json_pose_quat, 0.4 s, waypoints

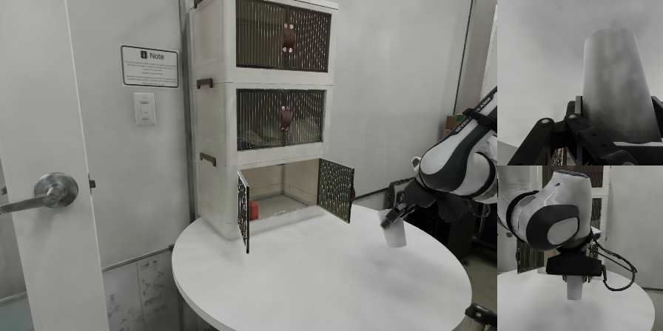R 480 -277 125, 54 4 -84, -10 100 -1, 63. Camera 46 500 486, 82 -53 -23, -54 -84 0
{"arm": {"position": [0.480, -0.277, 0.125], "rotation": [0.279, -0.048, 0.959, 0.008], "gripper": 0.063}}

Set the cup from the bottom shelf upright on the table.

{"arm": {"position": [0.487, -0.312, 0.096], "rotation": [0.421, -0.026, 0.906, 0.015], "gripper": 0.024}}
